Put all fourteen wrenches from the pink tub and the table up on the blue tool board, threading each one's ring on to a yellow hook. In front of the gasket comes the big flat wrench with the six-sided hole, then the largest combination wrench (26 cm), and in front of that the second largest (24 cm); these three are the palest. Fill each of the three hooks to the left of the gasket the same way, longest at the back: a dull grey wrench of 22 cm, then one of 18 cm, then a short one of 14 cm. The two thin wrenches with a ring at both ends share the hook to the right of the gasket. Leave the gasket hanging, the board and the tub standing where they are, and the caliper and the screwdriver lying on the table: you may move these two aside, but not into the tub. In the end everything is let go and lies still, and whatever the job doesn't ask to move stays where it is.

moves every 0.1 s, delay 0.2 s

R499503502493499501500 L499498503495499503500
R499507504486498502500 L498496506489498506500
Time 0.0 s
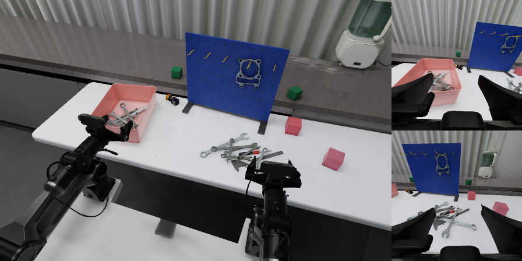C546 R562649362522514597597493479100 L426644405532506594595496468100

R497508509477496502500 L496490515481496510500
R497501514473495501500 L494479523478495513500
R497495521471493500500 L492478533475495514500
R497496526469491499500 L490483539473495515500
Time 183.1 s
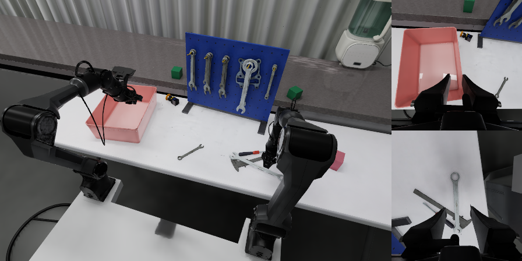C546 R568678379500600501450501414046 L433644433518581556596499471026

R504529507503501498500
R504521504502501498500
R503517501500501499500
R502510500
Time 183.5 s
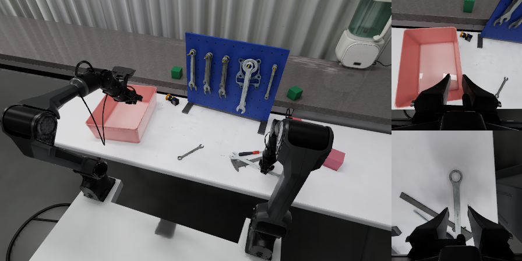C546 R568689380501600502450503414040 L433644433518581556596499471026

R502505502
R502501503
R502500504
R502500503
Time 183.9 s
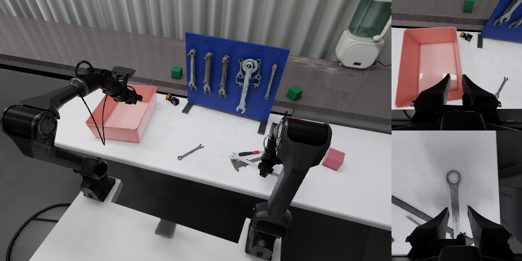C546 R568692379500600500450501414040 L433644433518581556596499471026

R503500503
R502500503
R501500502
hold
hold
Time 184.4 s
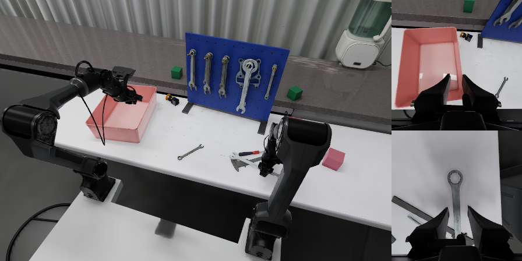C546 R568692379501600501449502414040 L433644433518581556596499471026

hold
R501500500501500500460
R500500500501500500460
R500500500500499500476
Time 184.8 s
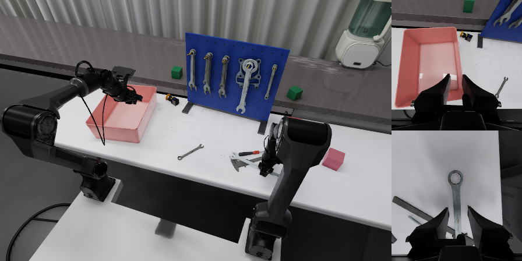C546 R568692379501600502449502414025 L433644433518581556596499471026

R500500499500499500485
R500499499500499500485
R500499500500499500485
R499494498
R499487496498499500490
R497472503504497501490
R495458511510496501490
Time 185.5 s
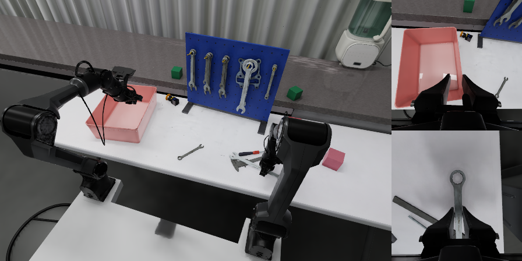C546 R568692379501600502449502414016 L433644433518581556596499471026

R493447520525486498490
R490442525536478495490
R486444527542470488490
R485447531544468483490
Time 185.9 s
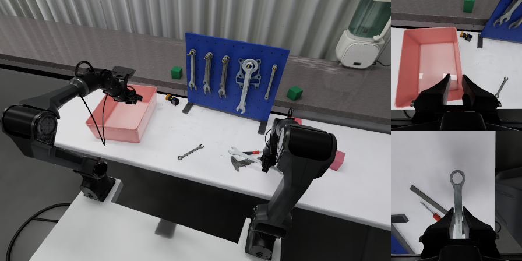C546 R566678381501598520462519409016 L433644433518581556596499471026

R483446536544467477490
R482444541544467473490
R482440546543469467490
R483437549542472463490
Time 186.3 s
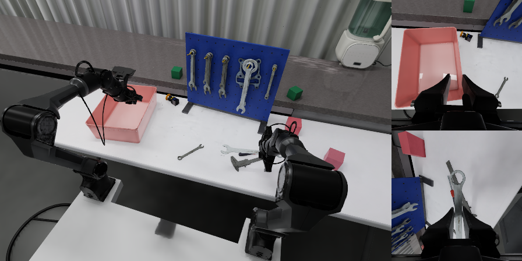C546 R559666387502581558506558419016 L433644433518581556596499471026

R484438548538478466490
R490444541531486470490
R489440543532488466490
R489438549532493457490
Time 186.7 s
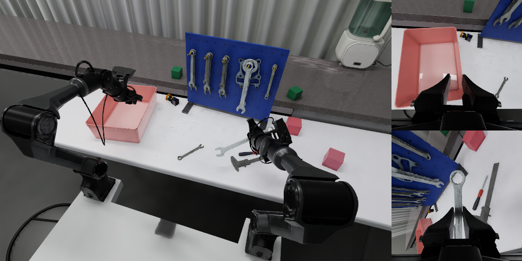C546 R551655397500558582551570451016 L433644433518581556596499471026

R489433555533495449490
R493429559530503444490
R496427560529510443490
R498435557524514449490
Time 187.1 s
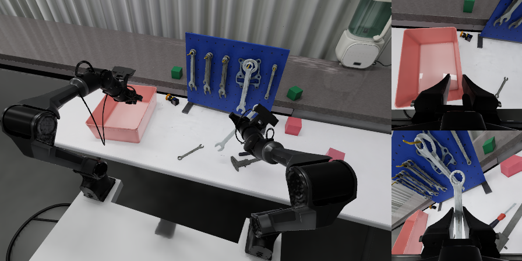C546 R543645411507535593586545477016 L433644433518581556596499471026

R499442552520515456490
R508450543517513472490
R518455536516511485490
R519457522515508494490
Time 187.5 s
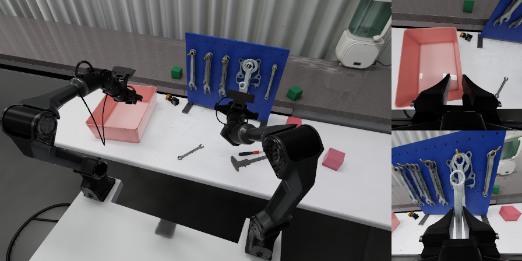C546 R540637429525517595597500475016 L433644433518581556596499471026

R517457511515506497490
R512457505515505497490
R509457504515504497490
R509457503515504497490
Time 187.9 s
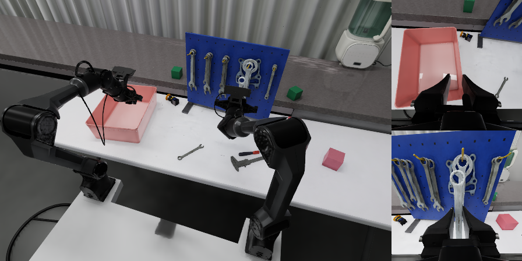C546 R542638433528515595596498471016 L433644433518581556596499471026

R509456503515504498490
R509461502513504498490
R509471500510504499490
R507481498507503499490
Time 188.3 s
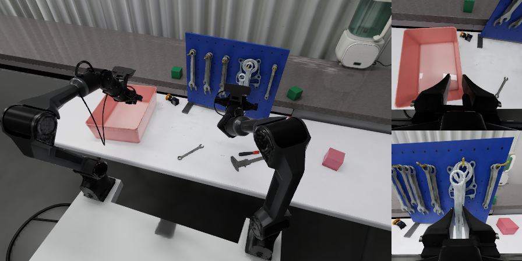C546 R543632435530508595596498470016 L433644433518581556596499471026

R504491498503501500490
R501497499
hold
R499503500
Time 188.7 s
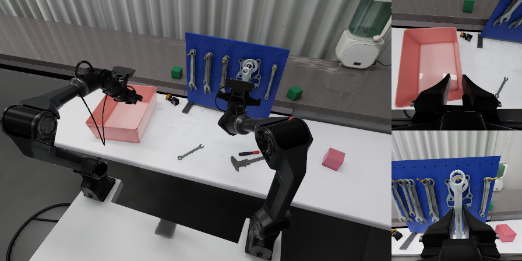C546 R545626435532502595595499468016 L433644433518581556596499471026

R499503500
R499503500
R499503500
R499502500
R499502500
hold
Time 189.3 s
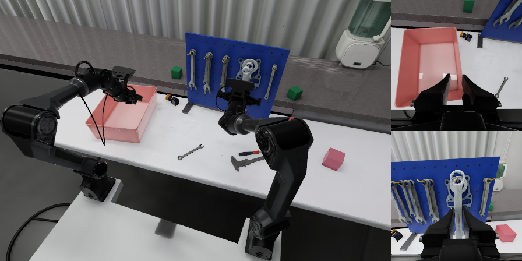C546 R545627435532503595595499468016 L433644433518581556596499471026

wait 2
R502502506500502500490
R504505513
R506504517501503500490
R507503518501504500490
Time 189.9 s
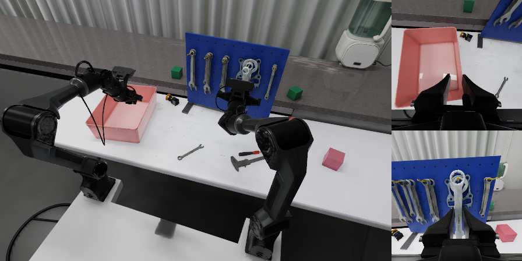C546 R545627436532503595595499468016 L433644433518581556596499471026

R506503518501503500490
R506504517501503500490
R509504518501504500490
R510503519501504500490
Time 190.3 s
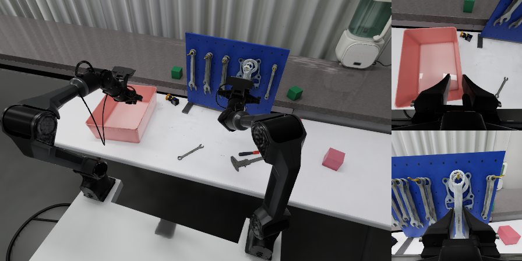C546 R547629441535503594594500465016 L433644433518581556596499471026

R507500513502503500490
R504498507
R502497503
R501497502
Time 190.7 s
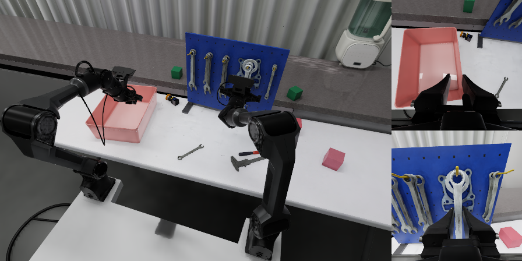C546 R549630445538503593593500462016 L433644433518581556596499471026

R501497502
R501497501
R501497501
R501497500
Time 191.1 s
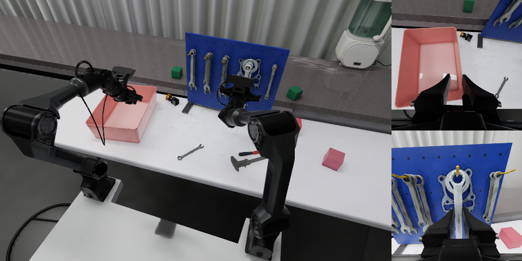C546 R549630446538502593593500462016 L433644433518581556596499471026

R501497500
R501498500
hold
hold
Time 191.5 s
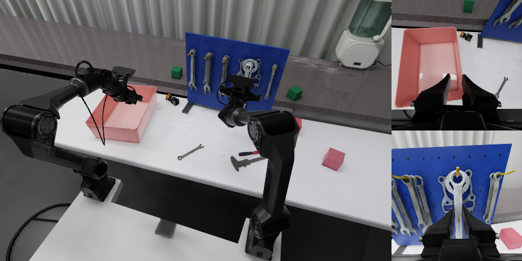C546 R549630446538502592592500462016 L433644433518581556596499471026

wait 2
R500500500500500500516
R500500500500500500516
R500500500500500500513
R499504499
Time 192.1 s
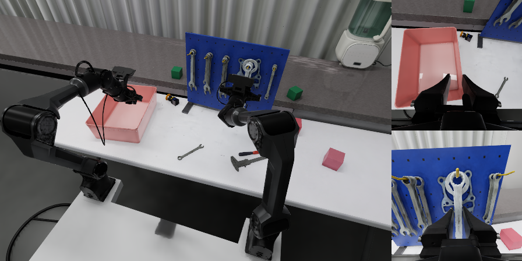C546 R550629446539500592592500461030 L433644433518581556596499471026

R499505500
R499505500
R491508486496498500500
R482510473495496500500
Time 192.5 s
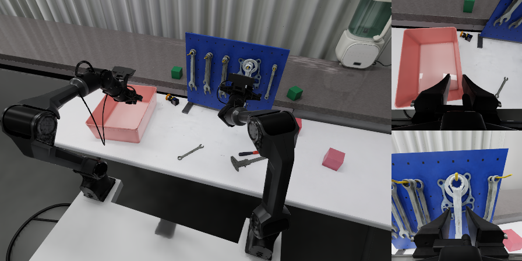C546 R550628446539500592592500461031 L433644433518581556596499471026

R470513460488486494506
R460515452483477487506
R454521454476467478511
R449529458472461473508
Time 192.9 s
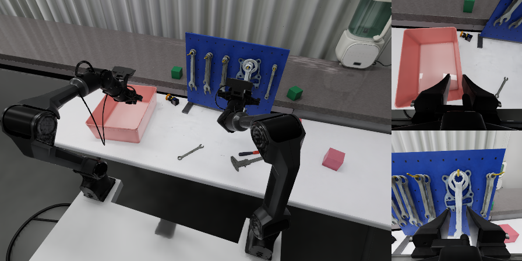C546 R543630435529507596596494472036 L433644433518581556596499471026

R446536464471457469512
R449541467471457466508
R452545470472457464512
R454547471473458464508
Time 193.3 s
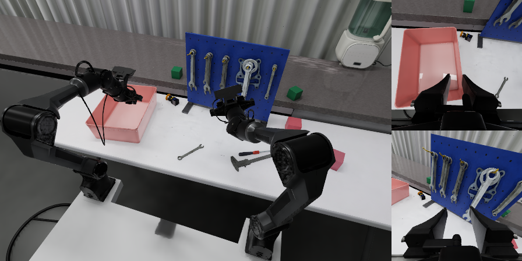C546 R527636422489530595590463522051 L433644433518581556596499471026

R458544475474458465511
R460543477475459466507
R461546478475458466508
R461548477475458466505
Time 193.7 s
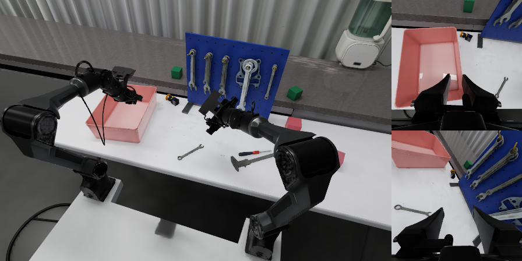C546 R514647415468561572547444568065 L433644433518581556596499471026

R462549476474457466500
R465549475474457466500
R469549474474459466500
R472548472474461467500
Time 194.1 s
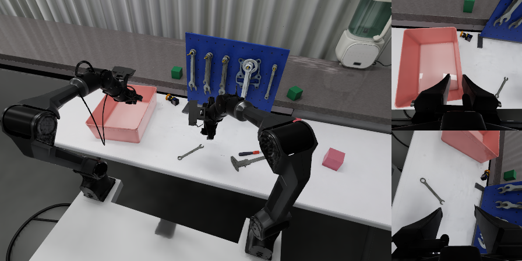C546 R503659411472587542487453587070 L433644433518581556596499471026

R477540473477470474500
R481533475480477481500
R488522476484487489500
R495514478487494494500
